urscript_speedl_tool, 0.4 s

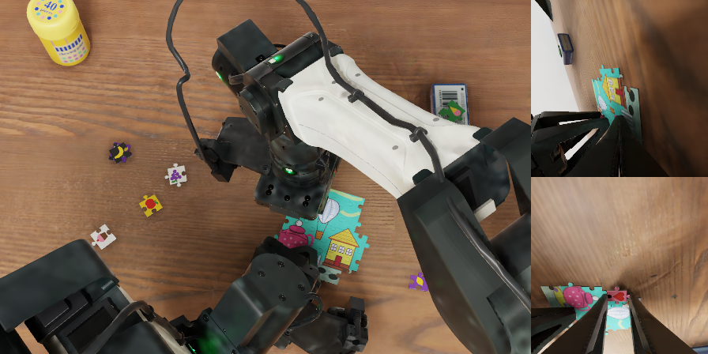R -3 834 338, 2 100 -2, 34 1 94, 23. L 0 838 271, 41 59 69, -32 81 -50, 0. Camera 850, -5 92 40, 100 5 0

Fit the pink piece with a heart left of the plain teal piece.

speedl(in_tool([0.004, 0.002, -0.001, 0.00, 0.00, 0.00]), a=5) # right
rq_move(205) # right
speedl(in_tool([0.000, 0.000, 0.000, 0.00, 0.00, 0.00]), a=5) # left
rq_move(255) # left
